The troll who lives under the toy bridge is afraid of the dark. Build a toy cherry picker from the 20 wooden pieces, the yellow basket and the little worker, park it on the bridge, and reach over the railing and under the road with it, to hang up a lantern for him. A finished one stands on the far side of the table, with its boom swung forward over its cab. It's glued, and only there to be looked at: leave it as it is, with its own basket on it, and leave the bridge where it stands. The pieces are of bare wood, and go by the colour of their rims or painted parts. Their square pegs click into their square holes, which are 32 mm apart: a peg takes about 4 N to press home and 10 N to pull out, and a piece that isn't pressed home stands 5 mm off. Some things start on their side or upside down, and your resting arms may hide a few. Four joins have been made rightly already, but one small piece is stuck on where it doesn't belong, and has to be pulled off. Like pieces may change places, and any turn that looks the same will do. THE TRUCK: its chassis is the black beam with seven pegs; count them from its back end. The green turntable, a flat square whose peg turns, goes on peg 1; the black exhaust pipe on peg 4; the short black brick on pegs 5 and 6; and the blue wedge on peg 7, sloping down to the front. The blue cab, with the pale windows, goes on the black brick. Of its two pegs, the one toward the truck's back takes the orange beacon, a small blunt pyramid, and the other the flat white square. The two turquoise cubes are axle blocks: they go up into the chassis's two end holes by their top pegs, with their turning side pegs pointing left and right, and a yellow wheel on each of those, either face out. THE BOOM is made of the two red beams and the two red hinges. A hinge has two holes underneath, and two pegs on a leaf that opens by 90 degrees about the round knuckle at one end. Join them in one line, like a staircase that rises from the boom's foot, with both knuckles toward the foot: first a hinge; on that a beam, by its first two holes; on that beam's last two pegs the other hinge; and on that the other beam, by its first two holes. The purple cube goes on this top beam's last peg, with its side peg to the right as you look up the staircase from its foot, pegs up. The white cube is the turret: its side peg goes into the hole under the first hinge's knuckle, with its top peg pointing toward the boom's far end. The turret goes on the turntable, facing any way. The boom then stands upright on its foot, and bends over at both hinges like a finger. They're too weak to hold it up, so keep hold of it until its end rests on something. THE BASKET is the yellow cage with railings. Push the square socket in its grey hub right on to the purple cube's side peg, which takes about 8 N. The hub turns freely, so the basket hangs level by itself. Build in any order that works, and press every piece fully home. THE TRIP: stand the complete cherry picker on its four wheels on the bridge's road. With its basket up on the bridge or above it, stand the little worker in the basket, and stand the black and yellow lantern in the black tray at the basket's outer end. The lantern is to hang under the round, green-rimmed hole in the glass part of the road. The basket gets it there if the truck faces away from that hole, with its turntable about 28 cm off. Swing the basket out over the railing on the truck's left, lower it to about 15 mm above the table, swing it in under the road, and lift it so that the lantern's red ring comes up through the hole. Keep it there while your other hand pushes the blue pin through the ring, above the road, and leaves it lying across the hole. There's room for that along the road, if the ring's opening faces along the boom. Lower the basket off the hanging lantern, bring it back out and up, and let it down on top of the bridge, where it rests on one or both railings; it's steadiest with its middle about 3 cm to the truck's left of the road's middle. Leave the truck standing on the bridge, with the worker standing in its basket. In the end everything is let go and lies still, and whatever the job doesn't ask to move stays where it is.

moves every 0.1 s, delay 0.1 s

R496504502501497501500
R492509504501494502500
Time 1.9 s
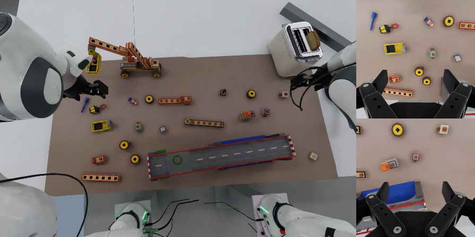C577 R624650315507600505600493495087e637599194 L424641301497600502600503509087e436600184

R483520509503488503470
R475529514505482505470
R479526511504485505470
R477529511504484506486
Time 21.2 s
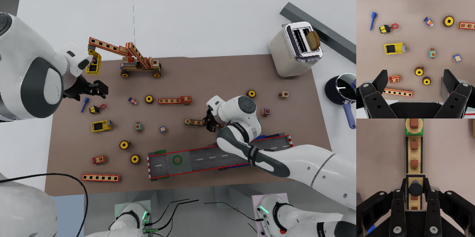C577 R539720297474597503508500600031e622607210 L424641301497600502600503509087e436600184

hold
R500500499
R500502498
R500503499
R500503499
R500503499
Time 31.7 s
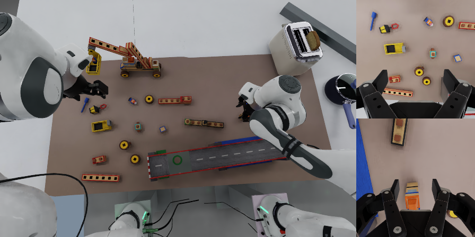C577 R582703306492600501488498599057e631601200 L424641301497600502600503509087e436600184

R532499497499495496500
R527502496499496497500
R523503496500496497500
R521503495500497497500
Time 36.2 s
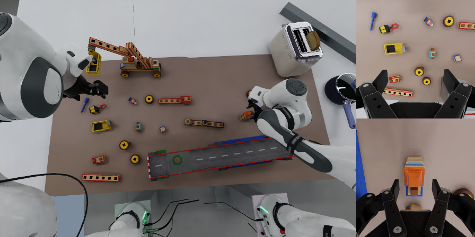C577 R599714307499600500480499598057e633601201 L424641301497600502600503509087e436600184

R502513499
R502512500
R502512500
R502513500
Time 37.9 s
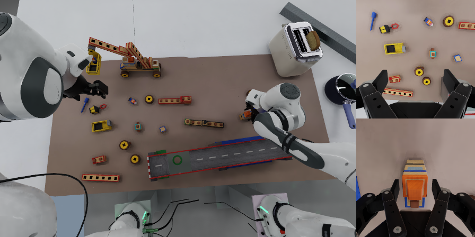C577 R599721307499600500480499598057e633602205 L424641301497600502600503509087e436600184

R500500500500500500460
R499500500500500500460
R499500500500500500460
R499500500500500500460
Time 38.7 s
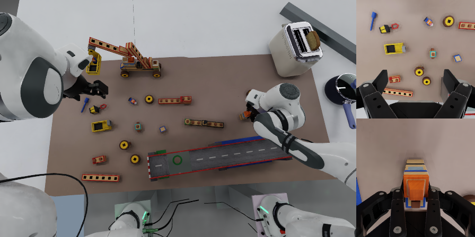C577 R599721307500600501480499598032e633602205 L424641301497600502600503509087e436600184

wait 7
R497495499
R495490499
R482481495500503500490
R471473493500506500490
R462470490499507500490
R459469486499507500490
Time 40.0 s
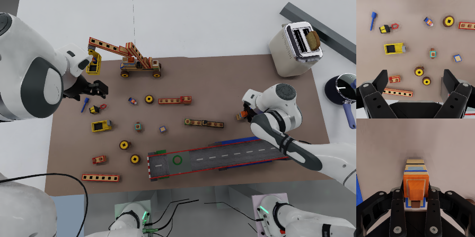C577 R593719306499600501483499599032e632602204 L424641301497600502600503509087e436600184

R460470485499508499490
R474476488499506499490
R475477489499506499490
R474477490499506499490
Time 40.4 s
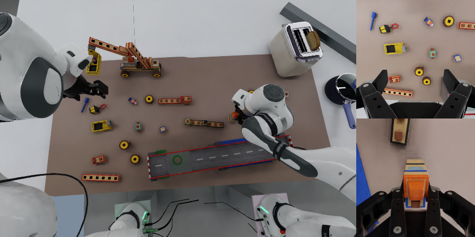C577 R579714303499600501491499600032e630602203 L424641301497600502600503509087e436600184

R468476489499507499490
R475479491499505499490
R473480491499505499490
R471480491499506499490
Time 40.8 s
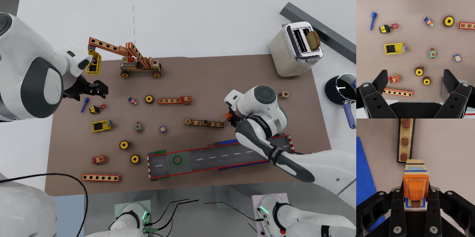C577 R569710300499600501497498600032e628602202 L424641301497600502600503509087e436600184

R465479490499507499490
R473483493498505499490
R473489494498505499490
R475495497498505499490
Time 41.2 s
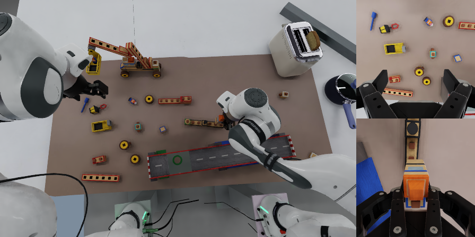C577 R559705296499600502503498600032e626602201 L424641301497600502600503509087e436600184

R477498498498505499490
R483504499498503499490
R490508501
R496510503
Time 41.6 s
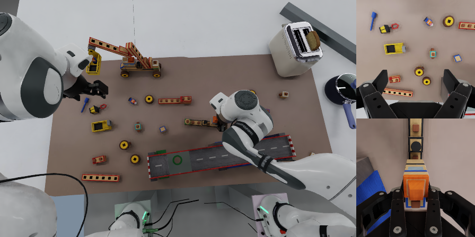C577 R552706294499600502508498600032e624603203 L424641301497600502600503509087e436600184

R498509504
R498507505
R498503505
R498502504
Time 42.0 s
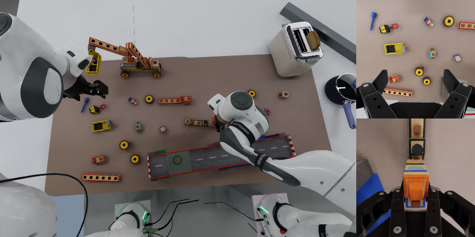C577 R552711294500600500508500600032e623604206 L424641301497600502600503509087e436600184

R499503504
R499504504
R500504503
R500502503
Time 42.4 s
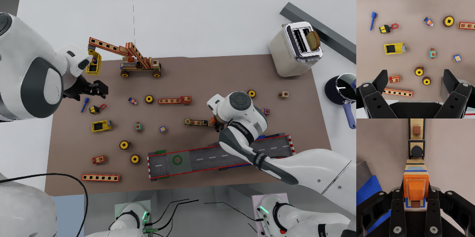C577 R551712294500600500508500600032e623605207 L424641301497600502600503509087e436600184

R501500503
R501498502
R501497502
R501497502
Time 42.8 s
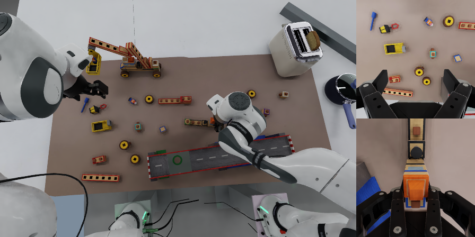C577 R551713295500600500508500600032e623605207 L424641301497600502600503509087e436600184

R501497502
R501497502
R501497502
R501497502
R501497501
R502498501
R502499500
R502500499
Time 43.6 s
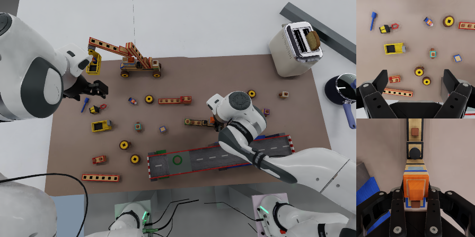C577 R551713295500600501508499600032e623605207 L424641301497600502600503509087e436600184

R502500499
R502500499
R502500499
R502500499
R502500499
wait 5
R499500500
R499502499501500500490
R499503499
R498504499
R498504499
R497505499
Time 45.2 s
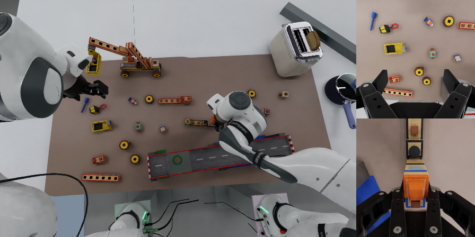C577 R552713295500600501508499600032e623605207 L424641301497600502600503509087e436600184

R497505499
R497505499
R497505499
R497505499
R496504499
R496504500
R496503500
R497502500
R498501500
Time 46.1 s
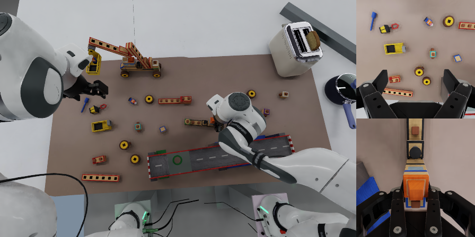C577 R551714295500600501508499600032e623605207 L424641301497600502600503509087e436600184

hold
hold
R500500501
R500501501
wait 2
R500501501
hold
R500501501
hold
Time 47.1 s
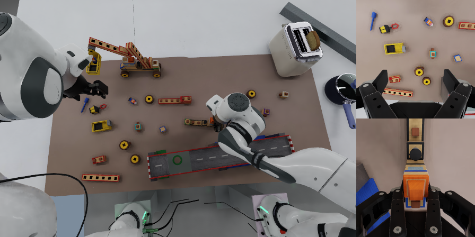C577 R551715295500600501508499600032e622606208 L424641301497600502600503509087e436600184

R500501501
R500501501
R500502500
hold
R501502500
hold
R501502499
R501502499
R501502499
R501502498
R501501498
R501501498
R501500499
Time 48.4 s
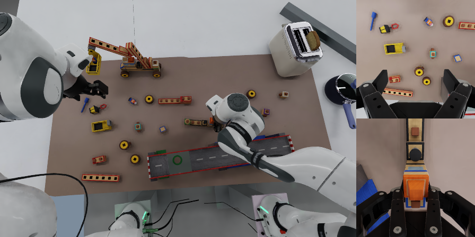C577 R551716295500600501508499600032e622606208 L424641301497600502600503509087e436600184

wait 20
R501502499
R501504500
R500507499499500500490
R500509499
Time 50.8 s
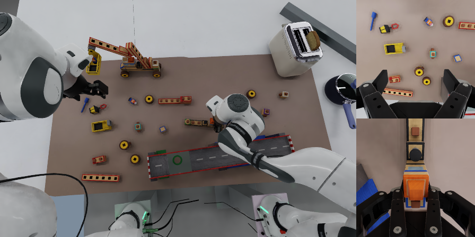C577 R551716295500600501508499600032e622606208 L424641301497600502600503509087e436600184

R501512498
R501515498498500500490
R501517497
R502520497
R502522496497500499490
R502523496497500499490
R502524495496500499490
R502525495496500499490
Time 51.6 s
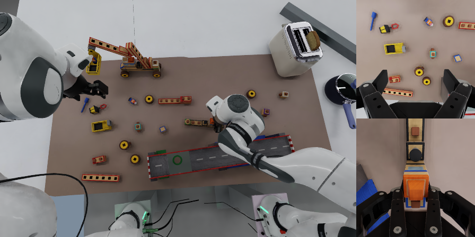C577 R551716295500600502509498600032e622606208 L424641301497600502600503509087e436600184

R502524495496500499490
R502524495496500499490
R502524495496500499490
R502524495496500499490
R501518497497500499490
R501513498
R500509499498500500490
R499504501
R499504501
R499506500
R499507500
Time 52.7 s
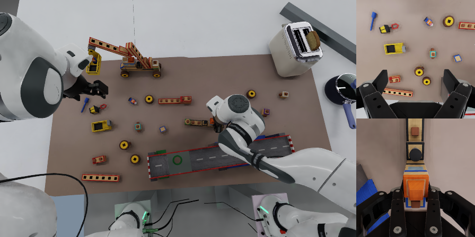C577 R551716295500600502509498600032e622606208 L424641301497600502600503509087e436600184

R499507500
R499507500
R499507500
R499507500
R499507500
R499507500
R499507500
R499507500
R500512499
R501517497497500498490
R501520496496500498490
R501523495496500498490
R502524495496500498490
R502523495496500498490
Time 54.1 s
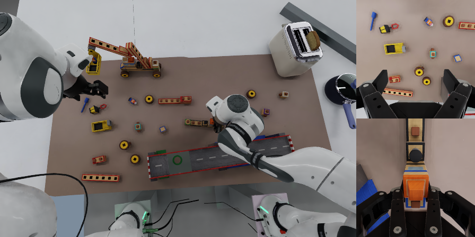C577 R551717294500600501509499600032e622606208 L424641301497600502600503509087e436600184

R502525494496500498490
R502527494496500498490
R502527494496500498490
R502527494496500498490
R502527494496500498490
R502527494496500498490
R501520496497500498490
R500513498
R499507500499500499490
R498502501
R498502501
R498502501
R498502501
R498502501
R498502501
R498502501
R498502501
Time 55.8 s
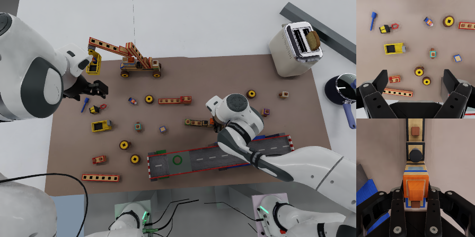C577 R551717294501600500509500600032e622606209 L424641301497600502600503509087e436600184

R498502501
R498502501
R498502501
R498502501501500501515
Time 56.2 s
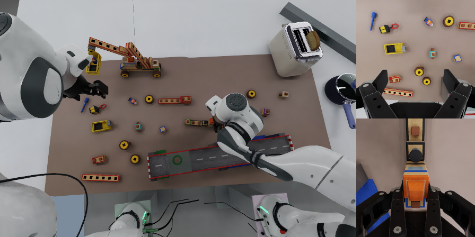C577 R551717294501600500509500600032e622606209 L424641301497600502600503509087e436600184

R498502501501500501515
R498502501501500501515
R498501501501500501512
R498498502
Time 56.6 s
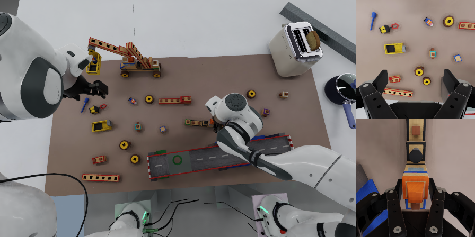C577 R551718294502600499509501600047e622607210 L424641301497600502600503509087e436600184

R497494503
R498493503
R499494502
R500494501
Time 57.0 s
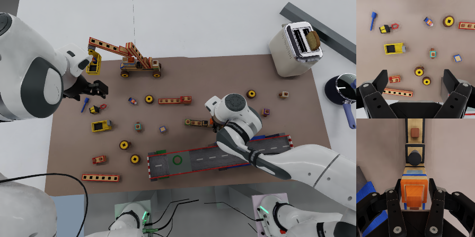C577 R551719295501600499509500600047e621607210 L424641301497600502600503509087e436600184

R502495500
R502495499
R502497499
R502499498
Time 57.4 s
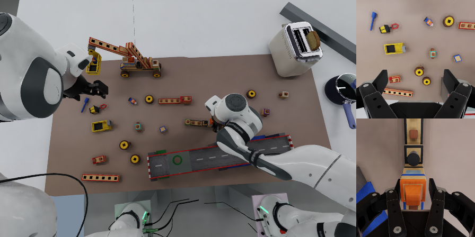C577 R550718295500600501509499600047e622607210 L424641301497600502600503509087e436600184

R503500498
R503501498
R503502497
R503502498
R502501498
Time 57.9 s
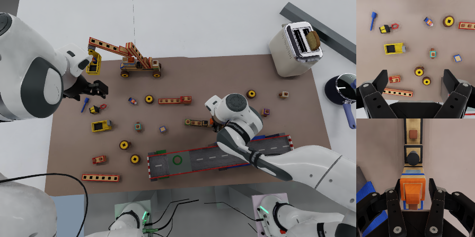C577 R550718295500600501509499600047e622607209 L424641301497600502600503509087e436600184

R502500499
hold
hold
hold
hold
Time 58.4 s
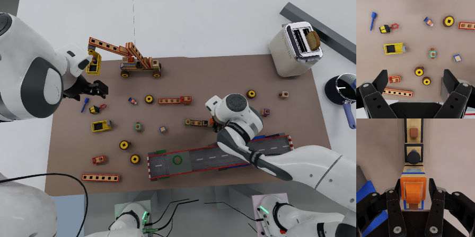C577 R551718295500600501509499600047e622606209 L424641301497600502600503509087e436600184

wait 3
R500494500 L505507499499499500500
R500488500 L510513497
R500478500 L518525495498497499470
R499469500 L526535494497496499470
R497466501 L528537493497495499471
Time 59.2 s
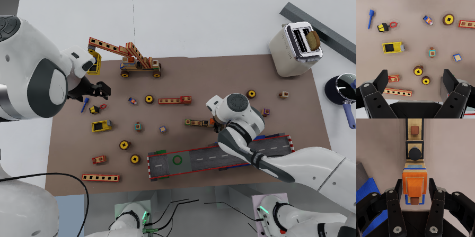C577 R552715294501600501509499600047e622605208 L426645301497600500599503510078e436600184

R498464500 L531539491497495498488
R500465500 L531539489498494498500
R502466499498501503500 L532539488498494498500
R500476499498500503500 L525528488499495498500
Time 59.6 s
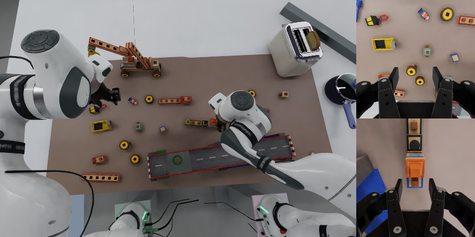C577 R554705294503600502510497599047e624603203 L434657300497600495599503513057e437600184

R508479496498500504510 L526528487499495497500
R516481492498501505510 L527529487499495497500
R525480489498502505510 L530534486498494497500
R522485490498501504500 L525526487499495497500
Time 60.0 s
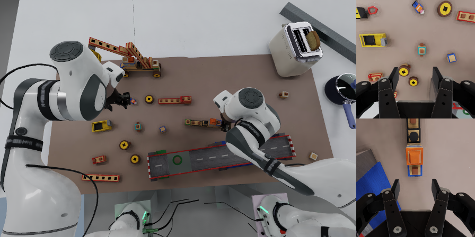C577 R557698293502600502512497599057e626601199 L441666299499600492599503517057e438600184

R527485487499501505500 L526527487499495497500
R530486485499502505500 L526528488499495497500
R537485483500502506500 L529532487498494497500
R531487486500502505500 L526527489499495498500
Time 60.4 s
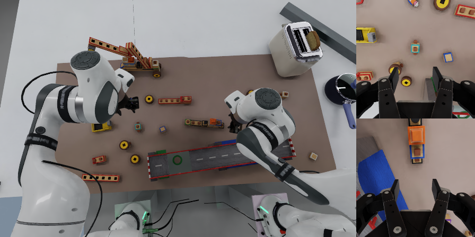C577 R567694291501600502516498599057e629599191 L447675296500599489598502520057e439600184

R532485485500502506500 L527529489499495498500
R532485484500502506500 L528531490498494497500
R536484484500503506500 L530535490498494497500
R529487486500502506500 L525530492498494497500
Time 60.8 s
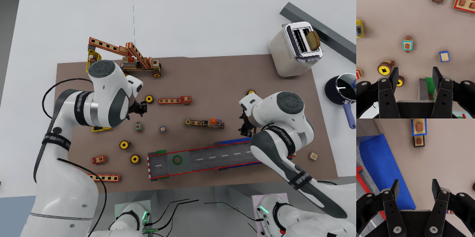C577 R578690287500600502520498598057e632597181 L454683294501599487597502523057e439600184

R530488486501502506500 L527532494498495497500
R532490485501502507500 L528534495497494497500
R537490484501502507500 L531538494497494497500
R529491487501502507500 L527532496497495497500
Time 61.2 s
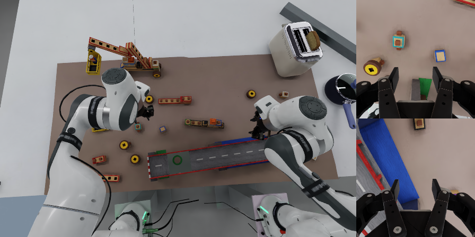C577 R589688283498600503524497597057e635597172 L460692291503599484596502527057e440600185

R530492486501502507500 L528534496497495497500
R531494485501502507500 L528534495497494497500
R535495484501502507500 L531538494497493497500
R528495487501501507500 L527532495497494497500
